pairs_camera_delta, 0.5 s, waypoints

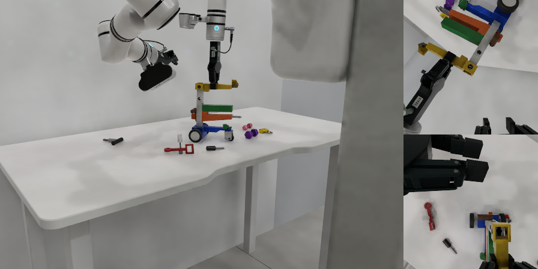R 39 -155 1138, -2 97 26, 27 -24 93, 18. L -100 -216 1112, 31 -1 95, -85 45 28, 31. Camera 318, 0 -97 -26

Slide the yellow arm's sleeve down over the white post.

R: position x=+0 y=+3 z=+0 rotation rx=-0.1 ry=+0.1 rz=-0.1 grip=-18 | L: grip=+1
